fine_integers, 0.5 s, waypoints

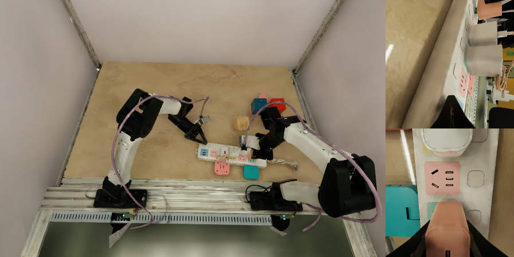R 178 -231 63, 0 20 -98, 99 -13 -3, 28. L 243 -27 39, -52 -77 -37, -37 -19 91, 0. Camera -157 41 838, 51 -1 -86, 1 -100 2
17843,-23056,6280,-22409,-19620,-2006,2750,24313,-2685,3876,18113,-7542,-2602,0

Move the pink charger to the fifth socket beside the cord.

17814,-22976,5136,-22605,-19867,-2137,0,24466,-2229,2663,19019,-7817,-2784,0
